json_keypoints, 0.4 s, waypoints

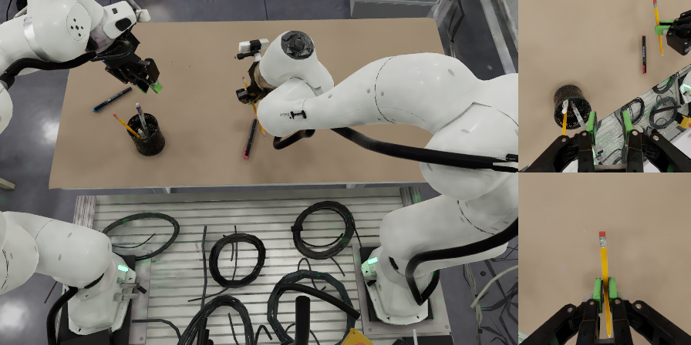R 436 -23 88, 26 26 -93, 38 -91 -15, 6. L 384 227 221, -9 -39 -92, -32 -86 40, 32. Camera -227 -4 1049, 41 -3 -91, -3 -100 1
{"right": {"points": [405.5, -53.5, 200.2, 431.4, -10.6, 90.4, 441.4, -34.7, 86.5]}, "left": {"points": [394.9, 274.3, 330.7, 376.0, 204.9, 231.2, 392.7, 249.4, 210.5]}}

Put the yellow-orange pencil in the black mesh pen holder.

{"right": {"points": [395.6, -52.3, 211.7, 425.3, 3.2, 109.1, 437.5, -12.3, 106.2]}, "left": {"points": [424.4, 245.2, 318.1, 399.5, 165.0, 228.5, 415.2, 207.2, 201.7]}}
